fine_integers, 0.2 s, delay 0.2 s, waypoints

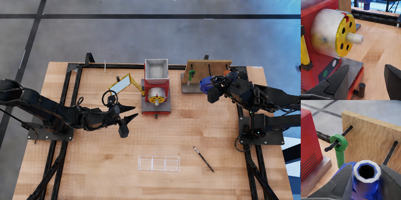R 156 -241 250, 77 47 -43, 52 -85 -1, 20. L 31 96 180, 41 -88 -25, -91 -42 1, 29. Camera -308 19 1022, 43 1 -91, 2 -100 0
15586,-24121,25025,-23409,-6516,-14757,2003,3107,9600,17967,17519,-11030,13399,2896

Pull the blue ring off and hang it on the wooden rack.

16616,-24135,25074,-23382,-6530,-14778,0,3095,9619,18015,17518,-10997,13423,2996
